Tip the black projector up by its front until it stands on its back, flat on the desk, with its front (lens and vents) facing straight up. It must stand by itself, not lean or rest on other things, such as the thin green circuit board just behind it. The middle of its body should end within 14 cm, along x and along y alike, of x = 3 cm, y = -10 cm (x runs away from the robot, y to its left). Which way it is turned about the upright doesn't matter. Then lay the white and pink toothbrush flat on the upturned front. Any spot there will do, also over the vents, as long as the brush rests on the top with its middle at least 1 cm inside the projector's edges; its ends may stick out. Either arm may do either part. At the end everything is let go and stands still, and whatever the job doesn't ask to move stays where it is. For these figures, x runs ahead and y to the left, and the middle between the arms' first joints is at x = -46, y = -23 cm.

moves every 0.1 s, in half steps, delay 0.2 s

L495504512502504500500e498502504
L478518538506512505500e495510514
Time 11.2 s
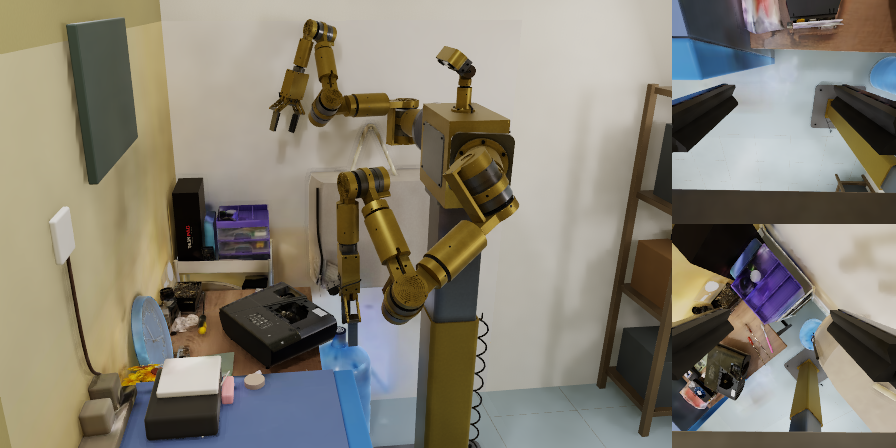C520 R452615798471596495558521579091e497579770 L509692573502600499487501599092e539644540

L458534578511524507500e491522527
L446548613515538512500e488530541
L437556642516546516500e487538553
L433558664518552520500e487542563
L433554678517556526500e493546570
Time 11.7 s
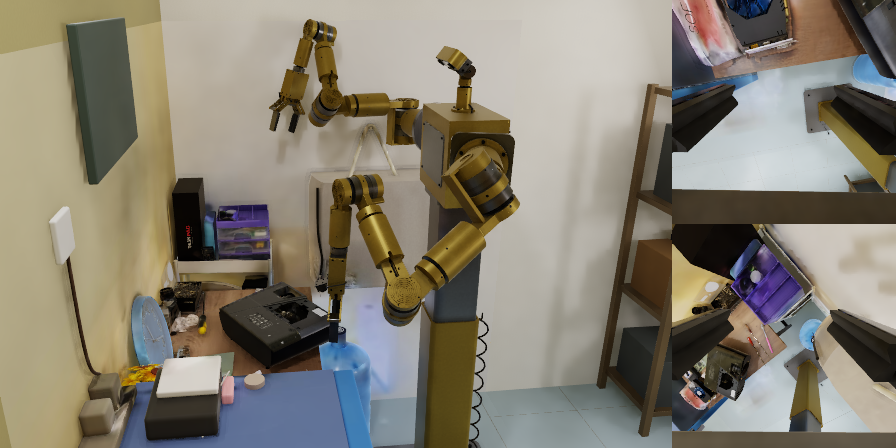C520 R452615799471596495558521579091e497579770 L498699593494599510510491599092e537649547

L447548684517558530500e499548570
L459538683515556532500e505546569
L473526666513552531500e507538565
L483512649511546529500e508532557
L492506614508532523500e507524545
